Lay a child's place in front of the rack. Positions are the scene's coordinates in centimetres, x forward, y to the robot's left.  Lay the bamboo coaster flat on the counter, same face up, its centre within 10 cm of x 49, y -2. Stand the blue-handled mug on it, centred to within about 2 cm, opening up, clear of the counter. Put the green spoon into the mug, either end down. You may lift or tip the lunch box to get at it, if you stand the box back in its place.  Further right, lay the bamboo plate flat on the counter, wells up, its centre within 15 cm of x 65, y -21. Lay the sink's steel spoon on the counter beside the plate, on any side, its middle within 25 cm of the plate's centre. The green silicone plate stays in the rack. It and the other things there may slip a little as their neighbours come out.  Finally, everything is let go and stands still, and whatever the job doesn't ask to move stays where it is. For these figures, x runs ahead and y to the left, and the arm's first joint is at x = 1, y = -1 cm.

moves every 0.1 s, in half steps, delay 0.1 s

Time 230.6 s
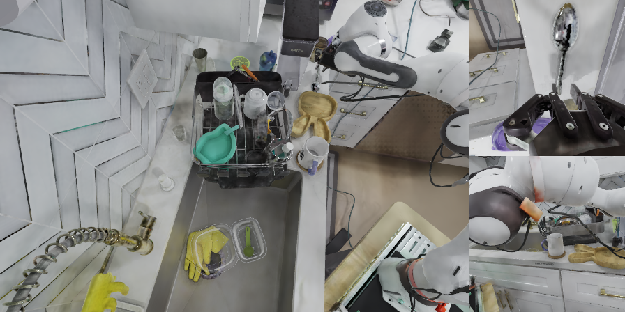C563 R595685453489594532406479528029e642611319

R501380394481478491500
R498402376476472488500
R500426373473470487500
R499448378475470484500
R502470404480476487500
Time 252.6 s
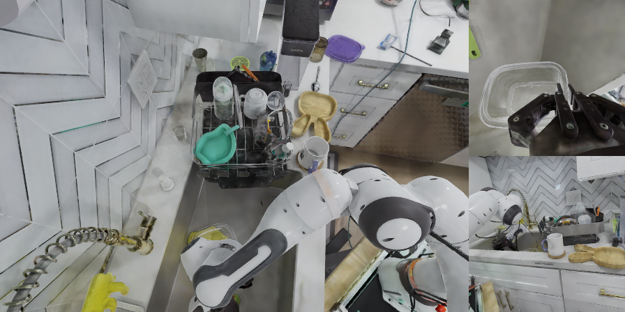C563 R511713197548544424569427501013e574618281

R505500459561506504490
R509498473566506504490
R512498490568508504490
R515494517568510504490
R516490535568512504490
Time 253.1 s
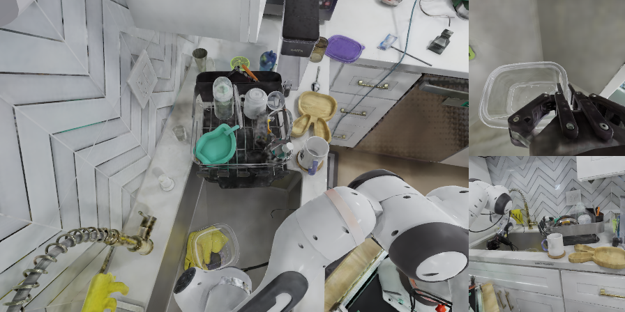C563 R513711189547564440567429477013e576606270

R519482553566512504490
R520478563565512502490
R523478575565514502490
R527478582565512500490
R532484591563512497490
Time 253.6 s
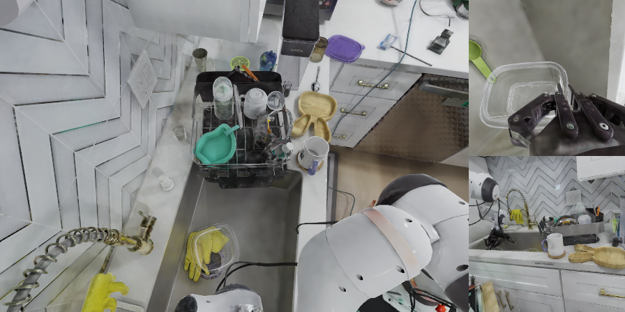C563 R516707196545582464564442449013e582593260

R532488599563512495490
R529500604559512496490
R525508605557512494490
R520512586545508496490
R517516582542508494490
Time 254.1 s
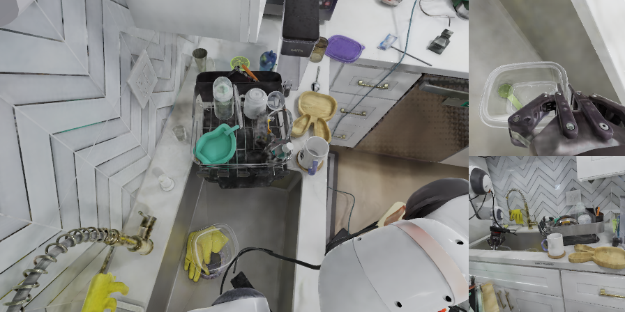C563 R521705213547587490557461428013e587586255

R518522584542508494490
R516524585542508494490
R514526587542508494490
R515530589542508494490
R512534588540506493490
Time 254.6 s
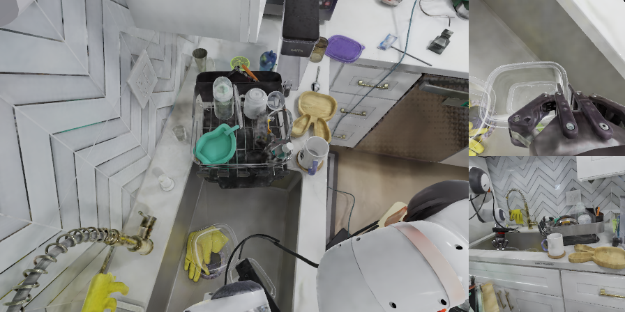C563 R524708229552585507551476418013e586587254

R512538588540506493490
R510542588542508492490
R508542587542508492490
R505544586542508492490
R503544584542506492490
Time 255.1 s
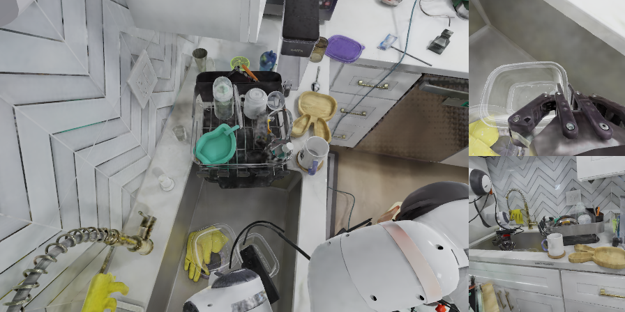C563 R529713247557579524546493411013e584589254

R498544582540506493490
R493562564533506493490
R487580549527504494490
R485582533522502496490
R478590519516500498490
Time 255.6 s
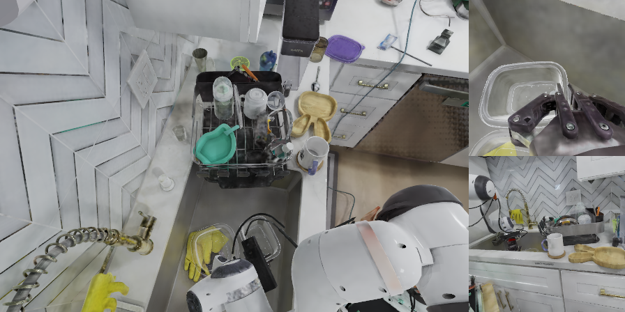C563 R532722261562570535542507410013e579595254

R473594506511500501490
R465582500509498502490
R458570499507498504490
R460550499505498505490
R466536499506498507490
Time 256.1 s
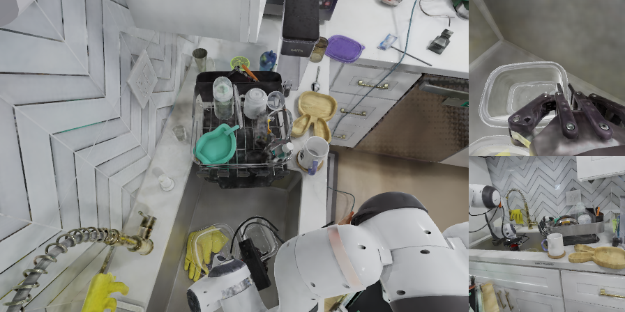C563 R531733263564567537541510409013e572604254

R473526499505498505527
R477522500505496505527
R481520499505496505526
R484520500505496505518
R485520500505498503509
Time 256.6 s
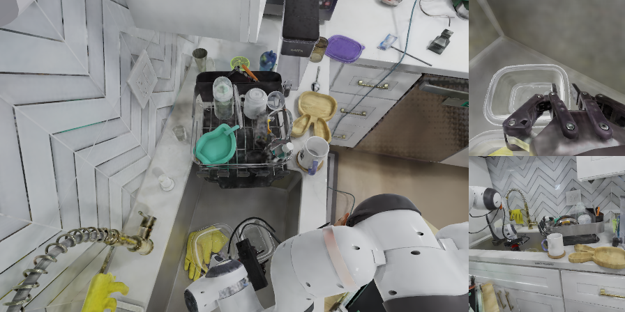C563 R528735263564568537542511410034e571607254

R489518499
R492512500
R496506501
hold
hold
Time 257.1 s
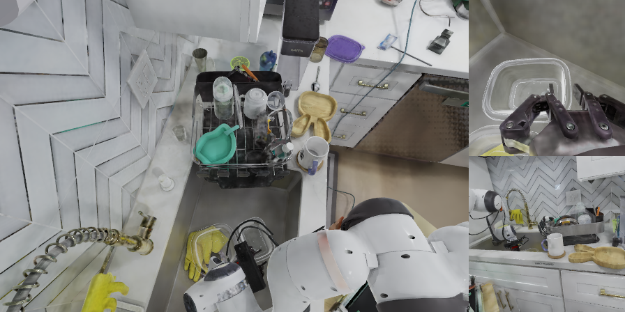C563 R527737263563567539542513410040e570609253

R500496500
R502496499
R488474487
R473450472
R465420466
R468396461
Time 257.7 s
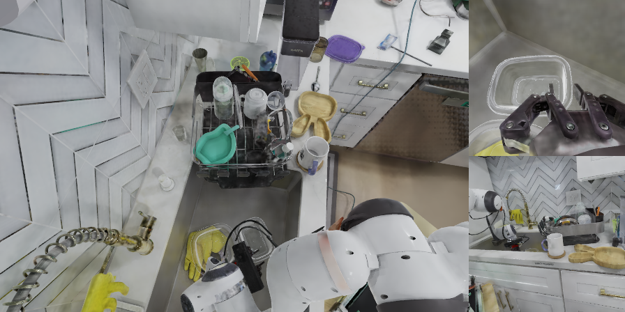C563 R524735262561568539542514410040e570609252

R476376465
R483368469496502495500
R496400478494500493500
R506436486494500493500
R516468491496500493500
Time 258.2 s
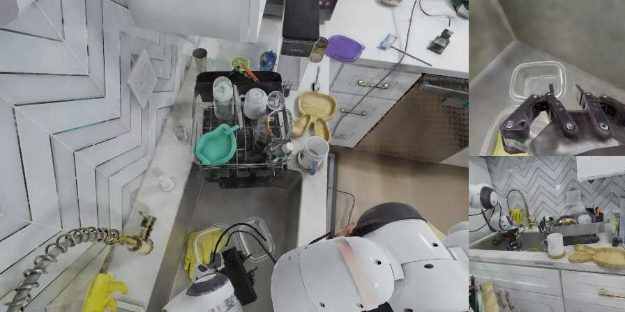C563 R516718257560569541542516411040e572604249

R521484492495502491500
R521488492495502491500
R521488492495502491500
R515490494496500493500
R509492495
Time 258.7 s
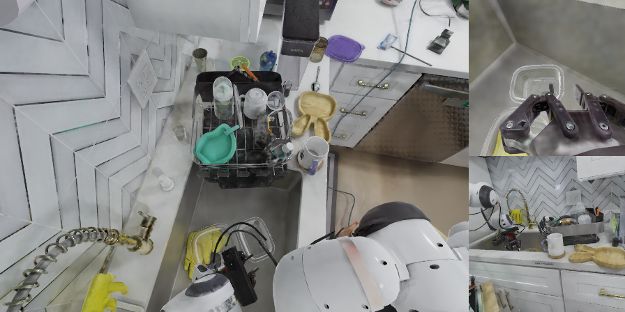C563 R518715257562568540542514410040e573603249

R506494498
R502494499
R500496500
hold
hold
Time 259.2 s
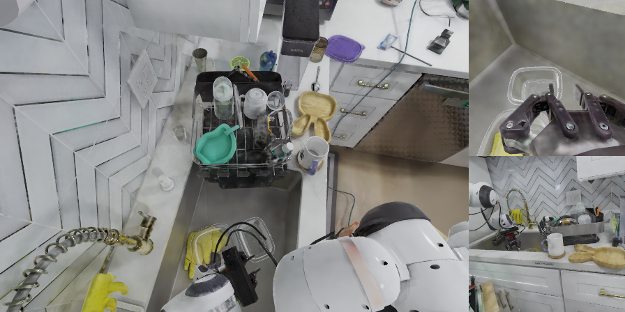C563 R519715256563567539543512410040e573603249

hold
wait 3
R498502494502516506500
R495506489505532509500
R489508484508546514507
R483510484509552516507
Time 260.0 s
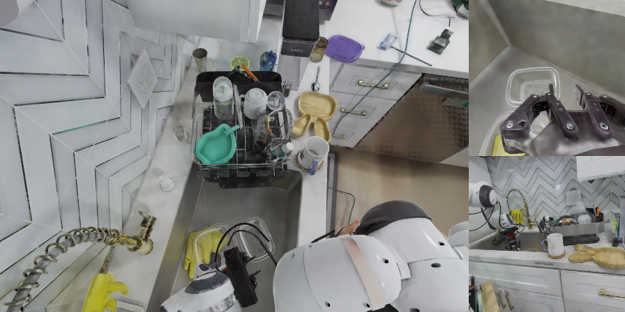C563 R519715255564569534535513407040e573602250

R479512483511554518509
R476516482511556518500
R474520482511556518505
R472524481512556520500
R472526481512556520506
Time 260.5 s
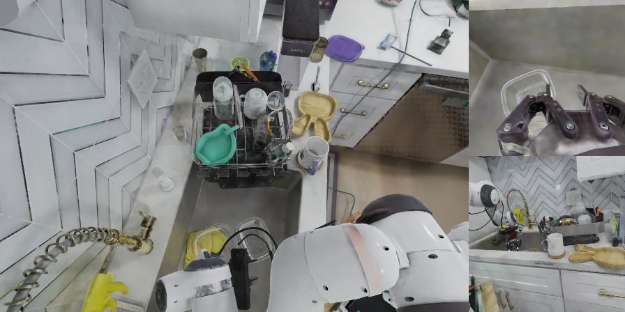C563 R518714251567573516502520402051e573602253

R472526483512556520500
R474524482512556520506
R477522484514556519500
R481520485514556519505
R485520483513556517500
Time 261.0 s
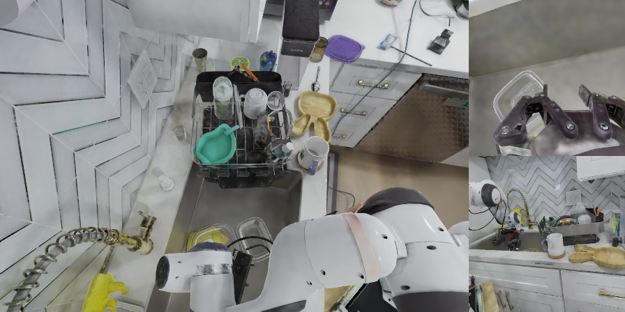C563 R513717247562579497467523408059e574602256

R489520484513556517506
R491520484513556517500
R491520484513556517500
R494520485515556517500
R494520485515556517500
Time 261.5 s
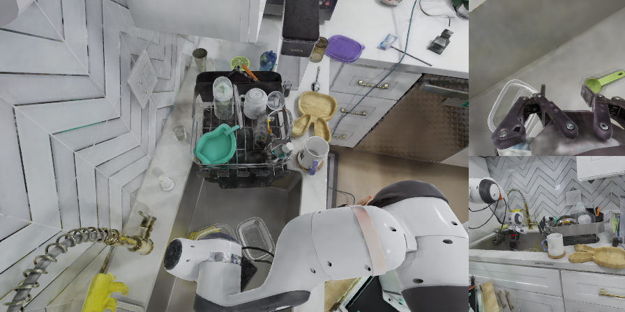C563 R509720242550584482436523426066e577598257

R494520485515556517500
R496520485513556517500
R496520485513556517500
R496520485513556517500
R496520487513556517500
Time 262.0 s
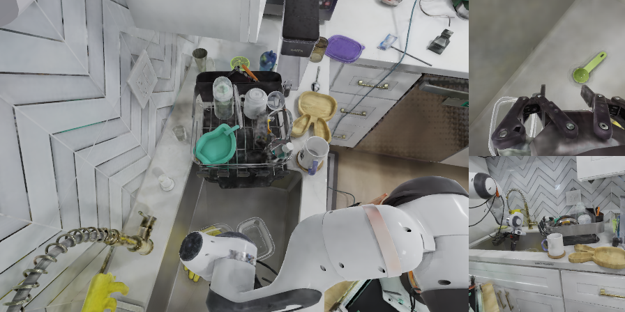C563 R506723238534590473414519453066e581593257

R494520487513558517500
R494520487513558515500
R494518485515556515500
R493518483515556515500
R493516483513552515500
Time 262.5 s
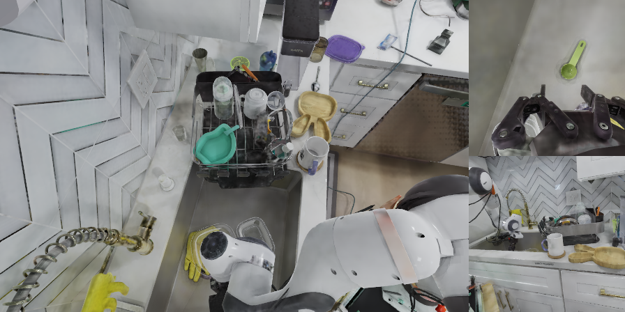C563 R503727234516594469402512486066e584589255

R496514487512548513500
R497512490512542511500
R498510494511538509500
R496510493509536510500
R496510493509536510500
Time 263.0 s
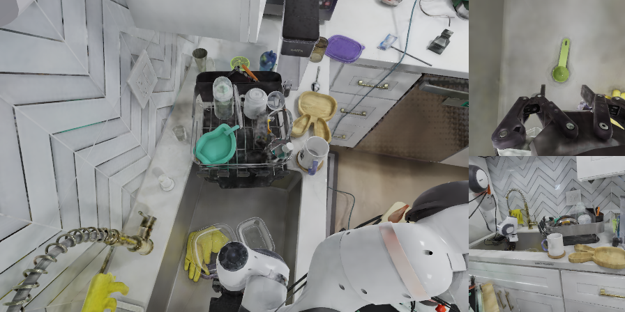C563 R501730231501596471401505513066e586587252

R496508495507530509500
R500504500506520507500
R501500504505512505500
R502498506505508503500
R502498506505506503500
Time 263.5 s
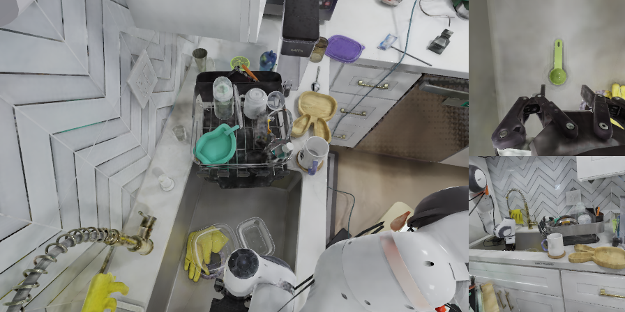C563 R500731230494596473403501526066e586586250

R501498504505504503500
hold
hold
hold
hold
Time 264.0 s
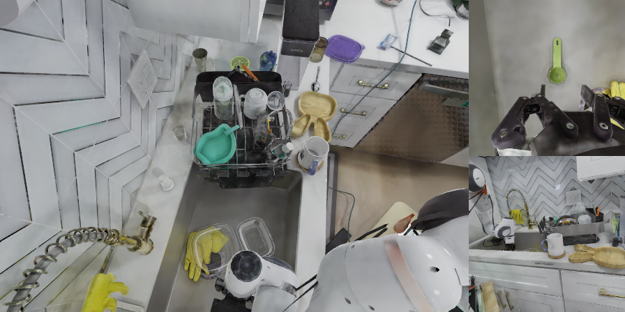C563 R501731230493597476404500528066e587586249

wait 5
R498526486500500500500
R497552474499502498500
R495580468
R491600467
R486592473
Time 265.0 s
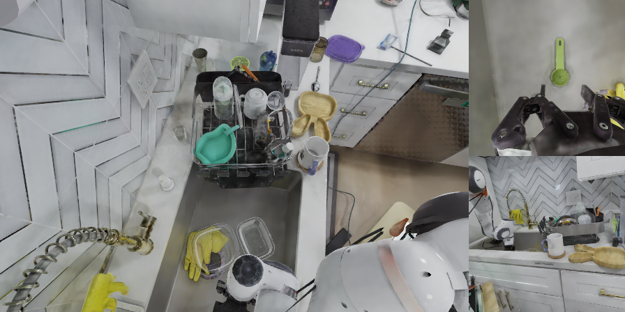C563 R502735228493597476404500528066e585588248

R479576479
R474558480
R472548481
R475534484
R477526486
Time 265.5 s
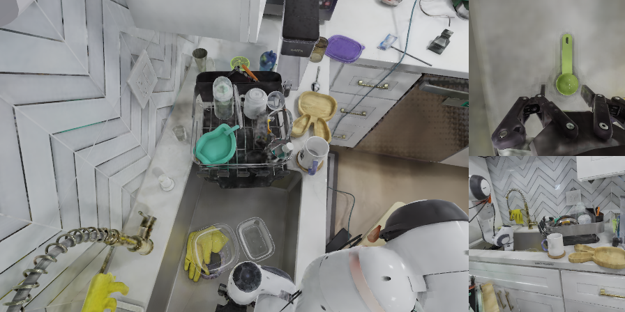C563 R502746226494597477404500528066e579594247

R480520487496502501460
R480516489496502501460
R482514488496502501460
R482514488496502501460
R485514490496500501460
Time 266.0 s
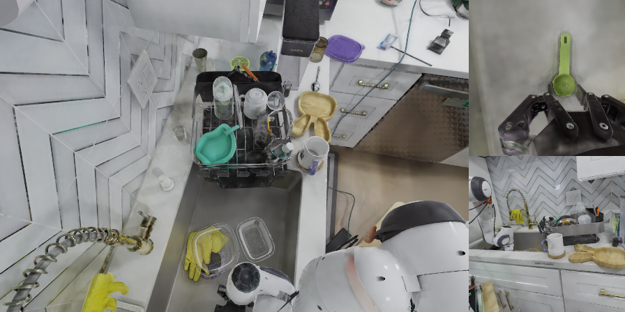C563 R501747225493597477404500529042e578596247

R490514494496500501460
R495514497498500501460
R498514499498500501460
R500514500
R502514499
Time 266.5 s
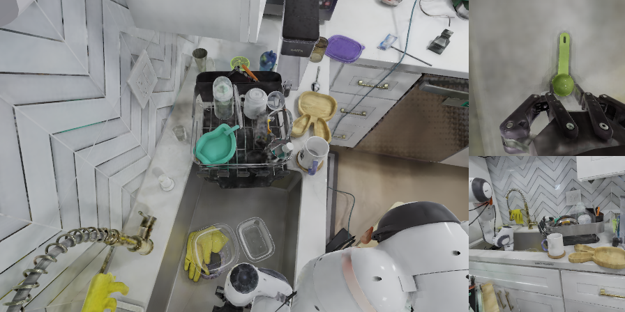C563 R499747224492597476404499529039e577596247

R504514501
R504514501
R505478503
R505444503
R516406518505488503490
R528372534510478506490
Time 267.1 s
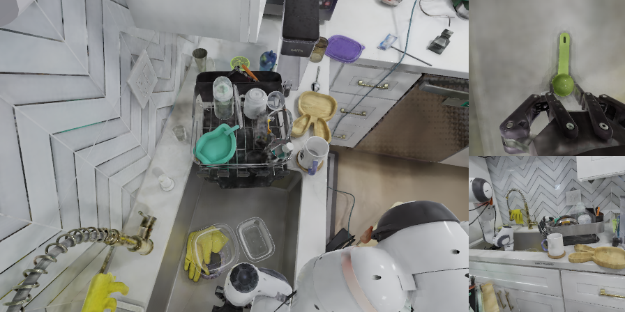C563 R498746224491597476405499530039e578595248

R554346558515464508490
R561374553514470504490
R579372565518466505490
R587370573521460509490
R577398559518468505490
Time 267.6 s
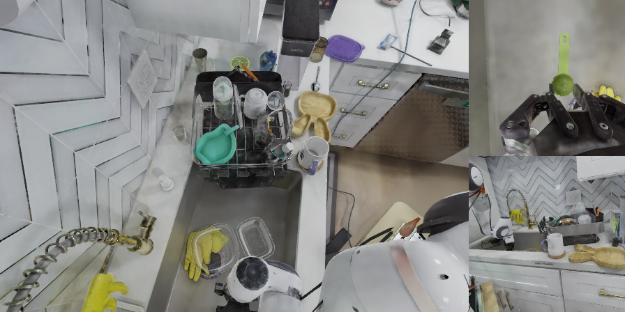C563 R500727231487597481402489514039e590583248

R583386566519466507490
R587376573521460509490
R592362584526454511490
R581390566521466507490
R586386569521466509490
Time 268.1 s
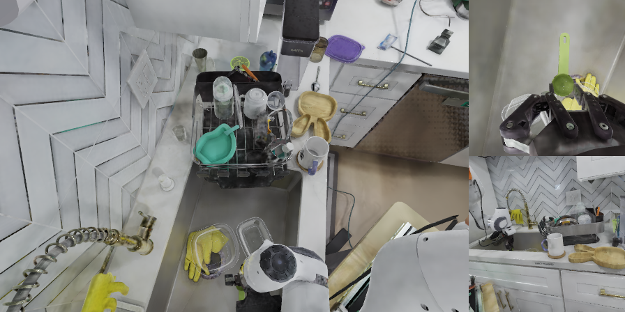C563 R507709243482598489403480490039e607572248

R590386574522460511490
R596376589525454514490
R585402572519466509490
R589398573522466511490
R592396576524462512490
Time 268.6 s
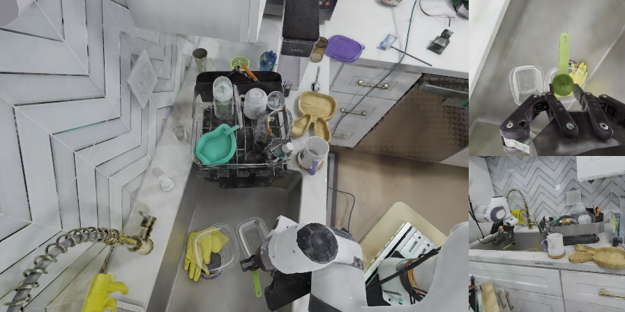C563 R515691256474596495410474466039e629565247

R596388589527456513490
R604382602527454515490
R589412573520466511490
R590414570520466511490
R590414574522460512490
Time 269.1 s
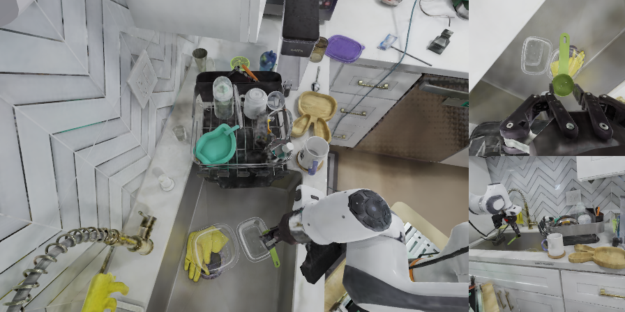C563 R524673273464593502423472443039e651565245

R594406590525456516490
R599398601526454518490
R604396602526452520490
R602400598526450520490
R599404595526450520490
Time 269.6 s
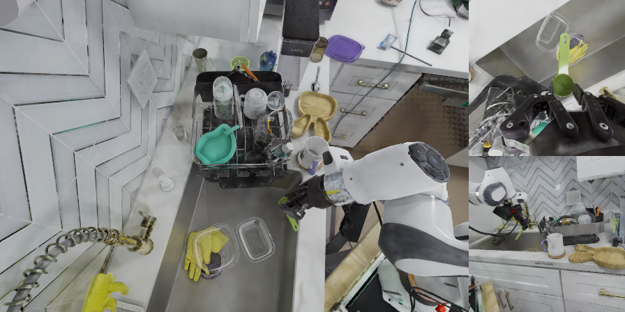C563 R536656294453588506444475421039e670569245

R589422579524454518490
R575436568521460515490
R562444559518462514490
R546460537513470509490
R540464539511470509490
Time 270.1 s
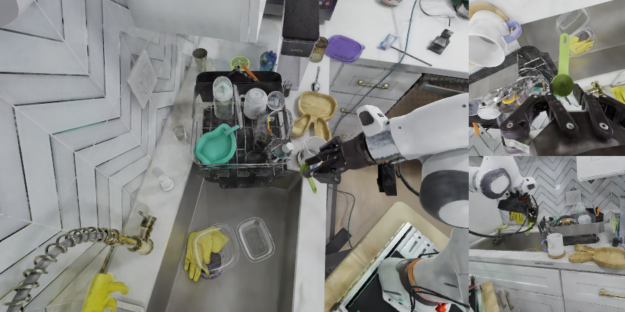C563 R548643312441581507466483407039e687577247

R540466545511470509490
R539466551512470511490
R542470559512468513490
R543474563514468513490
R539480558512468511490
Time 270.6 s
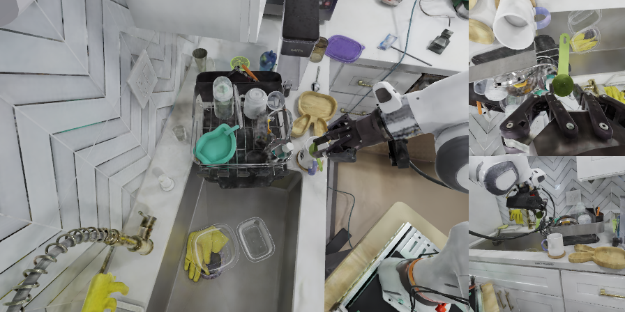C563 R554637324435576505481490402039e693582251

R535484550512470511490
R530488541509474510490
R526492532507476509490
R521494523506478507490
R517494516504480505490
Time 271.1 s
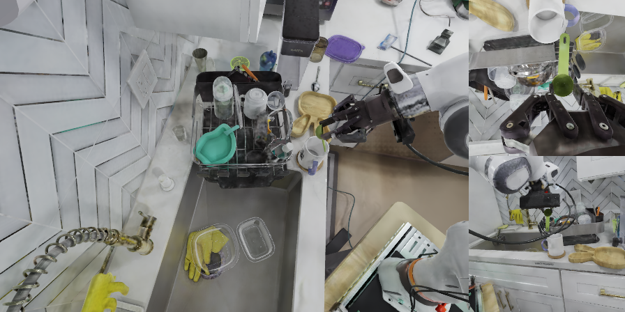C563 R560634336429571502493497400039e697586258

R515496510503484503490
R515498508501484504490
R514500506501486504490
R514500506501486504490
R514500504501486504490
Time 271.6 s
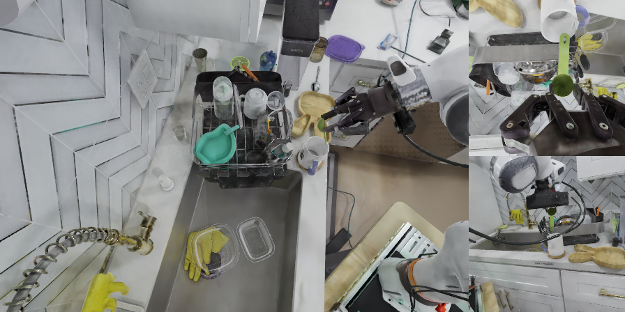C563 R562633341427569501498499400039e698588261

R511500501501486502490
R509500495501488502490
R506502490500490500490
R507504488498490501490
R507504488498490501490
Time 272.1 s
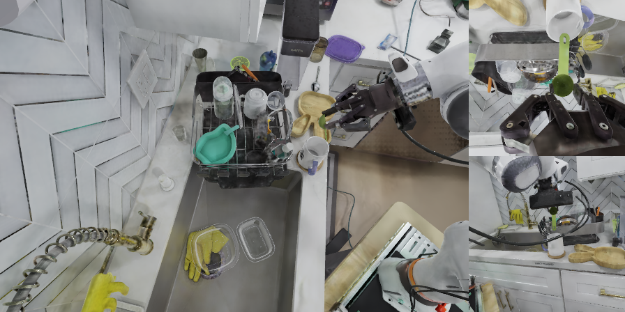C563 R562633343427568500500501400039e698589263

R507504488498490501490
R506502490499492502490
R504500493
R503498495
hold
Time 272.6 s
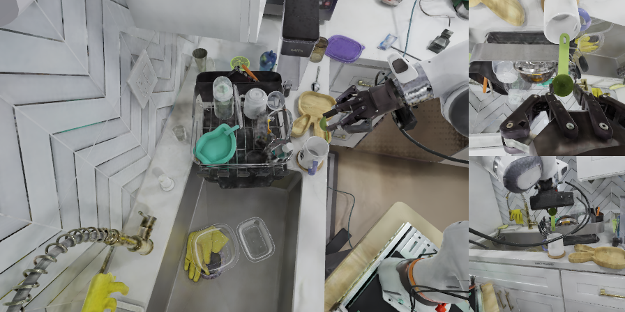C563 R563634341426568497505500400039e700592264

hold
hold
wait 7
R496532501
R492562502
R492574502
